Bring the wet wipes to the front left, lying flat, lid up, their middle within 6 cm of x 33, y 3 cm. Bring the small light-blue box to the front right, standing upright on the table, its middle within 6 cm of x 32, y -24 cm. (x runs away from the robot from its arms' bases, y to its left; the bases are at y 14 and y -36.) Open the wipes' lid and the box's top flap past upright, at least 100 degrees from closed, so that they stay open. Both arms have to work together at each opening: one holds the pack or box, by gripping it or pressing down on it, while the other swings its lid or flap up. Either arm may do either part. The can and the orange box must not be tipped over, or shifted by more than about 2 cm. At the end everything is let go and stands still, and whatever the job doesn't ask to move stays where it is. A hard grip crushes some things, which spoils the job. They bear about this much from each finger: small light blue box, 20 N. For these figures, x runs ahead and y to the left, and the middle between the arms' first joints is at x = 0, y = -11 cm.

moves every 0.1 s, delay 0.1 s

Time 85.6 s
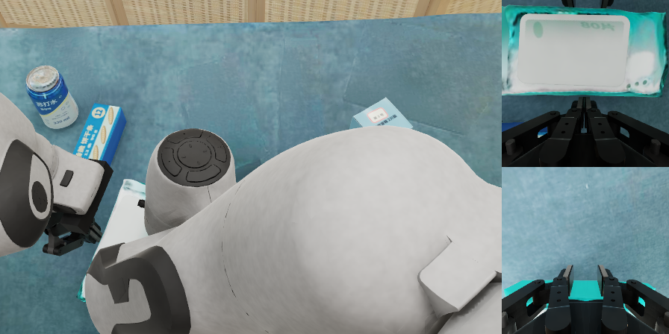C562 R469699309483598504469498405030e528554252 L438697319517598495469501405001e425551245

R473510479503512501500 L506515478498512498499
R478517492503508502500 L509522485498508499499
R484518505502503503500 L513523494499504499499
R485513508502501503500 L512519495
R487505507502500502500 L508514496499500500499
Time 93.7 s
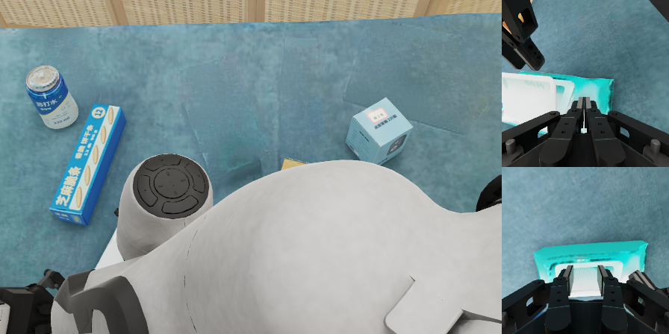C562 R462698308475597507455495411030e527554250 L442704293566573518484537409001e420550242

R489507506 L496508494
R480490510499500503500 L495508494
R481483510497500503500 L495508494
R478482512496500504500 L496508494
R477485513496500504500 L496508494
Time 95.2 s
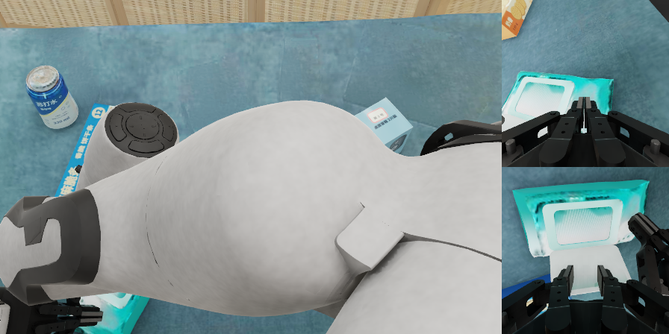C562 R442693318464593500455483412030e523558258 L442704293566573518484537409001e420550242

R493503504499500501500 L496508494
R495502503 L496508494
R498502502 L496508494
R499501501 L496508494
L496508494
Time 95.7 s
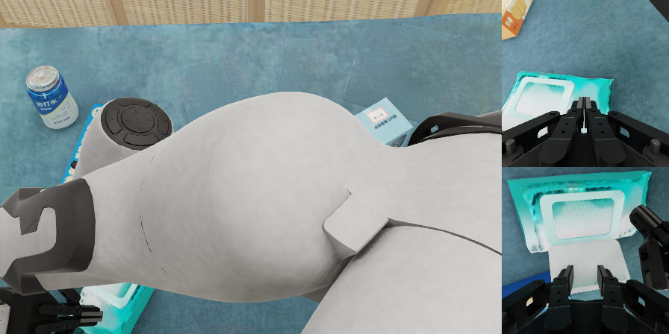C562 R440693319463593499456481412030e523558259 L442704293566573518484537409001e420550242

L496508494
L496508494
L496508494
L496508494
L496508494
L496508494
L496508494
R506494497 L497505495
R511487494 L497501495
R524477493500496499540 L499494495
R532471493500492498540 L502488496
R548477508502487496540 L509481497
R558485519503483494540 L514480496
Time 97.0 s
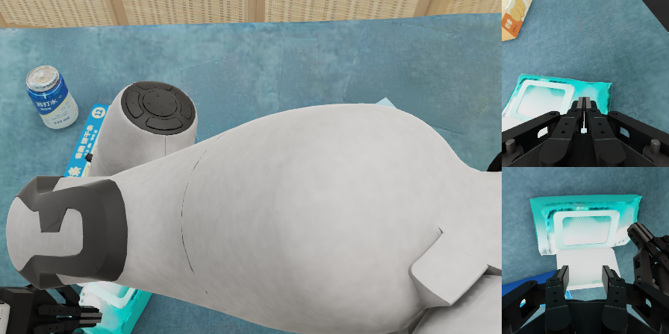C562 R453683319465594498466485407050e530554253 L443699292565574518483536408001e425549236

R563494527503483493535 L519485492498499500540
R560494527502483493527 L521489491497498499540
R557493526503482494518 L523492493495497497540
R558492526503482494510 L523492496494496496540
R560493528503483494500 L523492501494497497540
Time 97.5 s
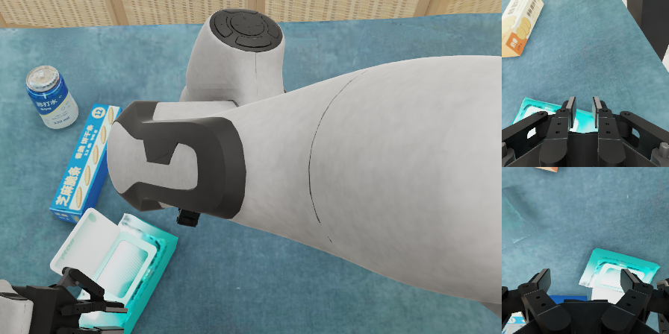C562 R484680335478597495496494400085e539551251 L455693289568572514488530405029e434547225

R559493527502482494500 L523491504494497497540
R557493527502482494500 L522491509493496497540
R558494528503483494500 L521492510493496496539
R558495528503483494500 L521493511494496497531
R558495527503482494500 L522492511494496496522
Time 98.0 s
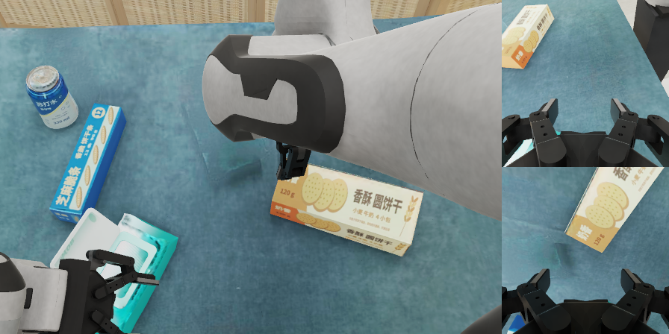C562 R514677351490599496528499404085e544552255 L467689293572568510496519402071e436547224

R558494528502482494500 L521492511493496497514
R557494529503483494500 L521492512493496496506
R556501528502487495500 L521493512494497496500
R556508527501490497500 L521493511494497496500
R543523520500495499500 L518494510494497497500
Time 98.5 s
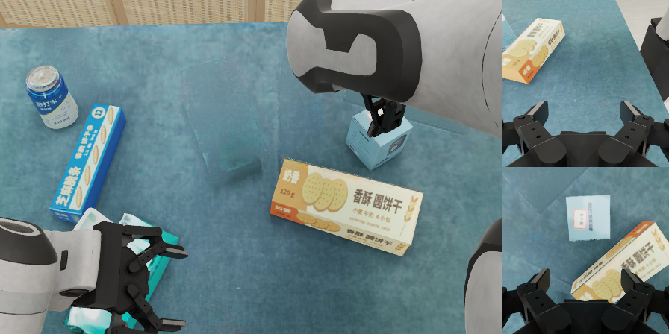C562 R544676366500600500553500415085e548555262 L479684299577564506503506400084e435547228

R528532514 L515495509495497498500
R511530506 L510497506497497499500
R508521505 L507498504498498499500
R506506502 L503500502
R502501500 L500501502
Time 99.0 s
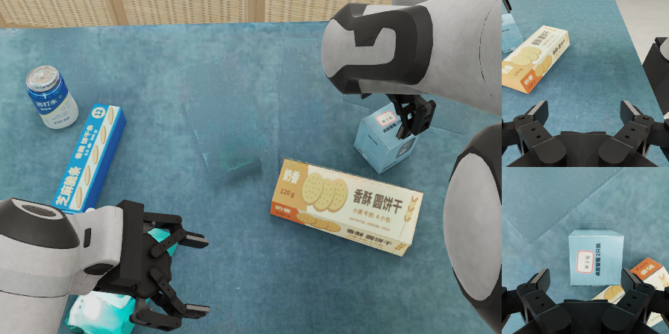C562 R553689371500600500554500416085e549560271 L485682301579561505506500400084e435547230

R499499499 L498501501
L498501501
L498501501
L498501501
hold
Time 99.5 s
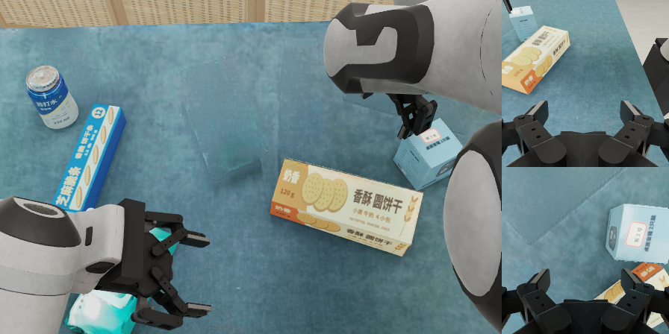C562 R553688371500600500554500416085e550560272 L485682301579562505506500400084e435548230

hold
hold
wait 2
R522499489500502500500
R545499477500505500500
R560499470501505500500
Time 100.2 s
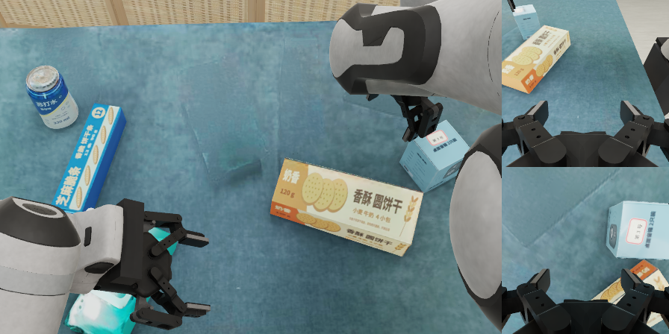C562 R562688366500600499551499414085e551559270 L484682301579562505506500400084e435548230

R555499472501504500500
R525501486
R505500498
R494500504
R497501502
